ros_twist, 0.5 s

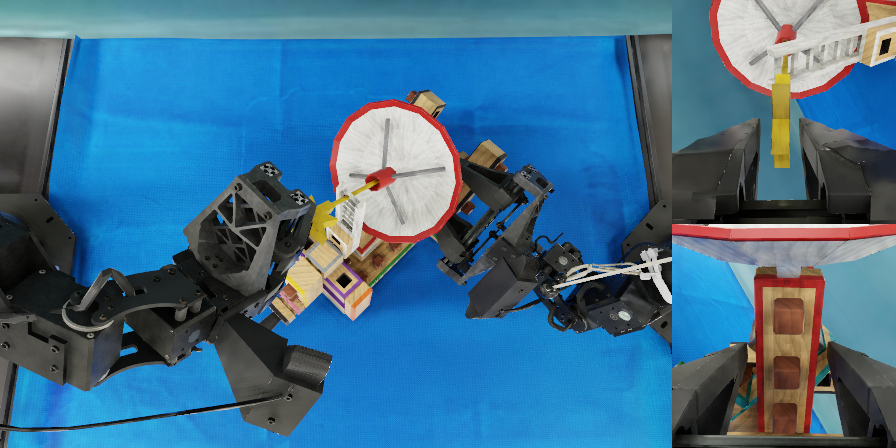R 82 -110 146, 70 72 0, 51 -49 71, 43. L -22 36 310, 54 -54 -64, -48 43 -77, 20. Camera -174 -5 791, 30 2 -95, 2 -100 -2

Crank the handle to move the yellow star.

right_twist: {linear: {x: -0.028, y: -0.029, z: 0.000}, angular: {x: 0.00, y: 0.00, z: 0.00}}
right_gripper: {position: 0.043}
left_twist: {linear: {x: -0.018, y: 0.021, z: 0.025}, angular: {x: 0.00, y: 0.00, z: 0.00}}
left_gripper: {position: 0.021}
